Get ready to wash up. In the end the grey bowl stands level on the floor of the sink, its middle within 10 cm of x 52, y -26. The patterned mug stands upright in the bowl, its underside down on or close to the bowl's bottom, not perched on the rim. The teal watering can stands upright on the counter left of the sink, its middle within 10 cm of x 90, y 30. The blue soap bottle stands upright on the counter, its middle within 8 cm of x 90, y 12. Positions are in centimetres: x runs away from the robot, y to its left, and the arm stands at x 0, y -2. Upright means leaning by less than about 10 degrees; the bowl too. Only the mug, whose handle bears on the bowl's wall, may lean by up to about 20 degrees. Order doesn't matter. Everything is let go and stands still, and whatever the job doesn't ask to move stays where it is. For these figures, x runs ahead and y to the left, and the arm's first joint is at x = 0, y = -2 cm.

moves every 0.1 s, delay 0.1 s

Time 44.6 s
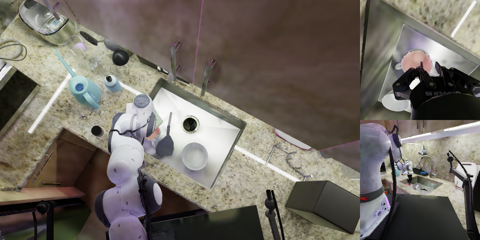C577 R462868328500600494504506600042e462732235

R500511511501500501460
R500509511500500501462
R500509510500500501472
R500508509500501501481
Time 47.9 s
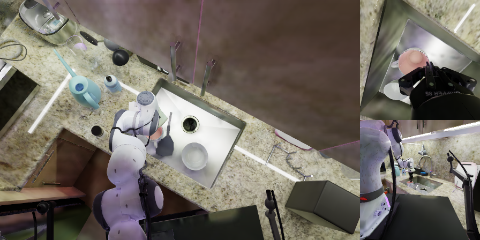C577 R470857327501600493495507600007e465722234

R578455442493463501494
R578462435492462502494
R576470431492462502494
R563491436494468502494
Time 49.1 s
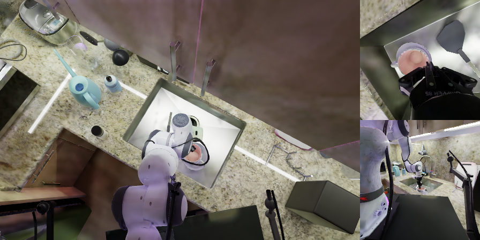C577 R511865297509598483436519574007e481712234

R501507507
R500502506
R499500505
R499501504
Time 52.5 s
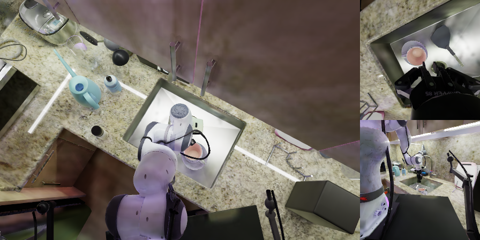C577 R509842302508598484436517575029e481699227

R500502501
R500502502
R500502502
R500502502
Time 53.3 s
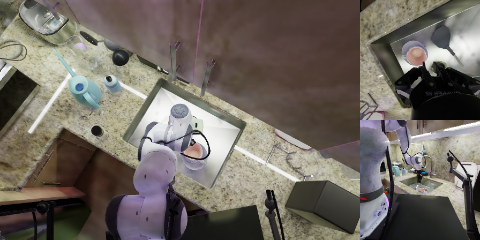C577 R509842302508598484436517575029e481699227

R500502502
R500502502
R500502502
R500502502
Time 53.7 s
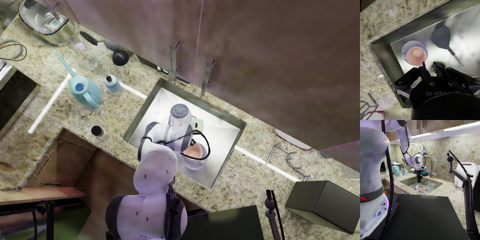C577 R509842302508598484436517575029e481699227

R500502502
R500502502
R500501502
R501501502
R501501502
done
